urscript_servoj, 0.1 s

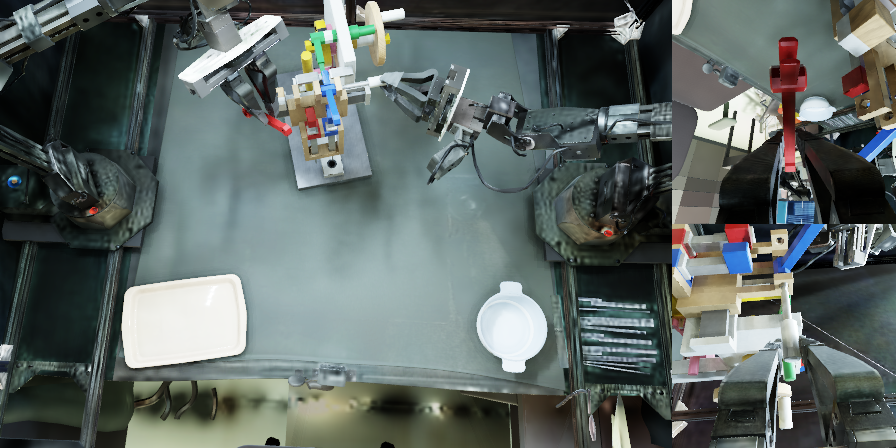R joints -13 -20 54 10 -35 -98, 111 -62 286, 30 96 0, 1 -1 100, 12. L joints 27 -9 0 -34 89 -115, 37 109 316, -44 -34 -83, 73 -68 -11, 8. Camera -303 -5 972, 27 2 -96, 4 -100 -1
servoj([-0.2220, -0.3508, 0.9359, 0.1763, -0.6189, -1.7095]) # right
rq_move(207) # right
servoj([0.4696, -0.1519, 0.0026, -0.5858, 1.5584, -2.0139]) # left
rq_move(222) # left

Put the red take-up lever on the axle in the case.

rq_move(255) # right
servoj([0.4233, -0.0760, -0.0970, -0.6405, 1.5962, -1.9538]) # left
rq_move(255) # left
